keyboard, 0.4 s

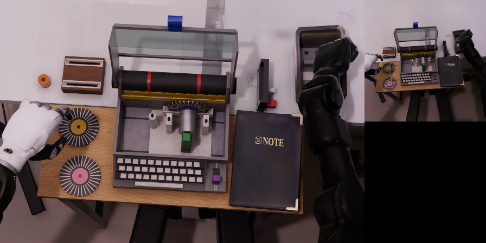R 351 1224 492, 26 96 12, 0 -12 99, 39, tips -28 88 162, -32 147 176, -34 100 113, -51 109 108, -69 116 101. L -231 1080 305, 33 93 14, 34 -26 90, 35, tips -11 105 153, -10 168 148, 8 124 97, 22 122 94, 44 125 93. Camera 1267, 0 96 28, 100 0 0

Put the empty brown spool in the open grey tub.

R> d18 r2 z7 L> x1
